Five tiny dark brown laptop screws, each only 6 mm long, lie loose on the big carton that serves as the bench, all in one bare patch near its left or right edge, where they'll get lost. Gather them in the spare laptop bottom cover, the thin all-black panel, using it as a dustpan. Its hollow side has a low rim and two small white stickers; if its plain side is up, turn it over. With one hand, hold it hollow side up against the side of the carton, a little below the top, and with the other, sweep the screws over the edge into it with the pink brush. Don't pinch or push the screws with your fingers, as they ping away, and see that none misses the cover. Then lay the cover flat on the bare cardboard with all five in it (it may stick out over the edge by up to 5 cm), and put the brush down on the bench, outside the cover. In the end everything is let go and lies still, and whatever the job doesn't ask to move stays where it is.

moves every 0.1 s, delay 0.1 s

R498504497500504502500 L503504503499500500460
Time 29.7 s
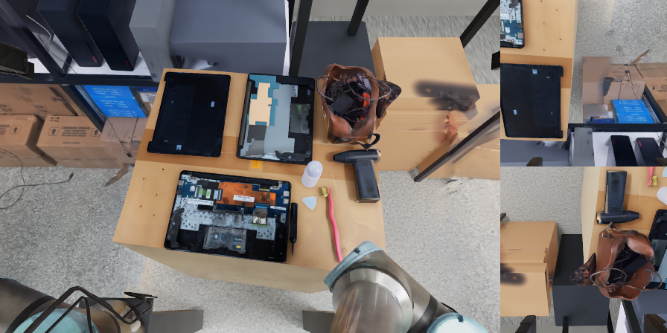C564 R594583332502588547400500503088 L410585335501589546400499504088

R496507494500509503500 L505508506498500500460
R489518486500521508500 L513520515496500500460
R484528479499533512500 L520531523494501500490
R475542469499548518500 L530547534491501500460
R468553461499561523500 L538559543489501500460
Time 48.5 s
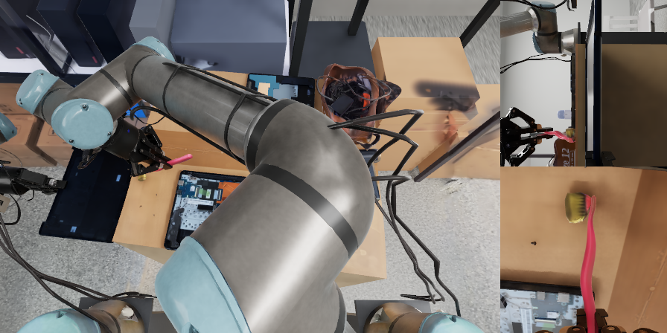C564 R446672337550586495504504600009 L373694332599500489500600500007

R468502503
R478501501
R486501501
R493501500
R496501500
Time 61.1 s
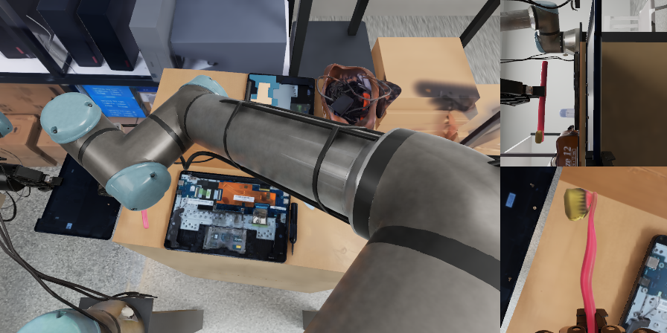C564 R436671314500600497598500520009 L371691335599500488500600499007

R503547498500506500491 L501462545500500502493
R502540499500504500491 L505465556
R501534499 L508470564
R500527499 L511479572
R500521499 L513487577
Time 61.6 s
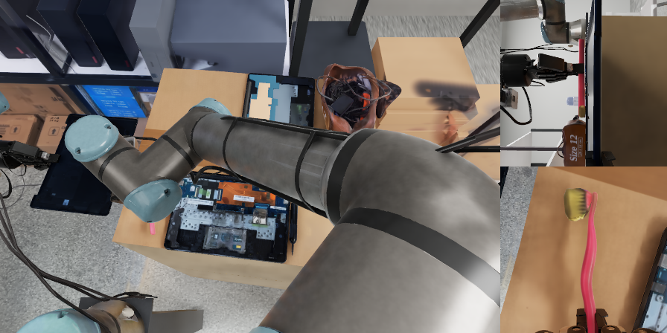C564 R437683314500600497599500515009 L372681351599502488498600499007

R499514500 L516495579
R499509500 L519498579
R499506500 L528501576
R499504500 L536502572
R500503499 L549503561
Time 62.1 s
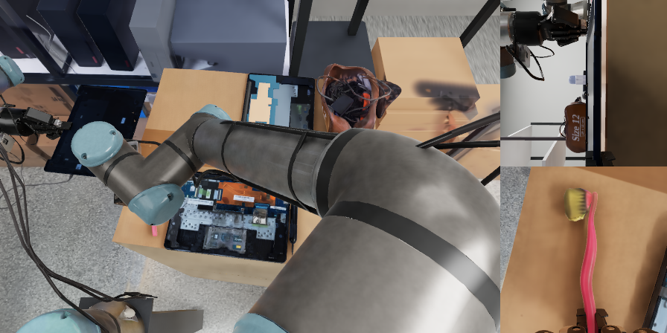C564 R437686314500600497599500514009 L378679374599502488498600499007

R500502499 L559503552
L568503538
L575503527
L579503517
L581501511
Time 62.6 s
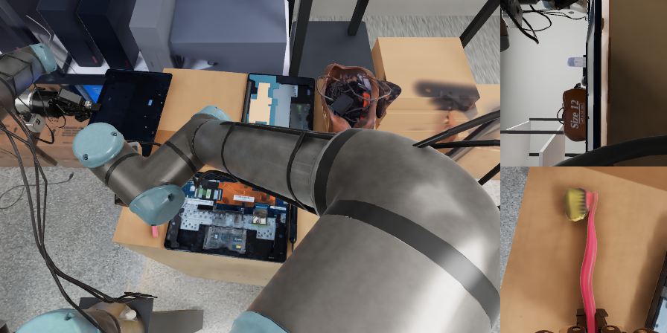C564 R437686314500600497599500514009 L397681387599502488498600499007

L578502506
L574502504
L563504502
L553506502
L536510501
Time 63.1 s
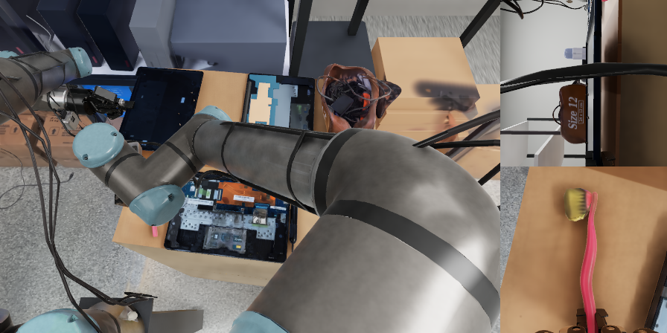C564 R437686314500600497599500514009 L419682388599502488498600499007

L523513501
L513513501
L507513500
L504511500
L502508500
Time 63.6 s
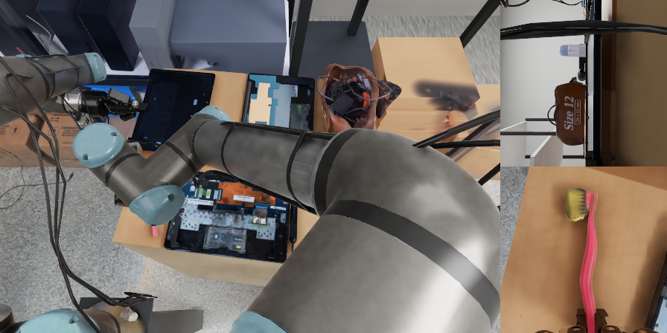C564 R437686314500600497599500514009 L425685388599502488498600499007

L502505500
L501503500
L501502500
L501502500
hold
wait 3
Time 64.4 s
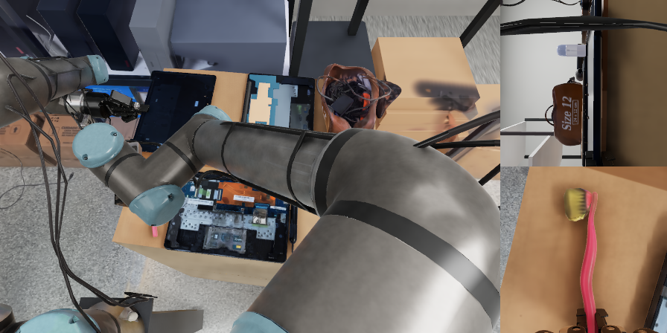C564 R437686314500600497599500514009 L425686388599502488498600499007

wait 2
R500500501500500500525 L500500500500500501527
R500500501500500500525 L500500500500500501527
R500500501500500500525 L500499500500500500527
R499500500500500500525 L500499500501500500527
R499500500500500500518 L500499500501500500522
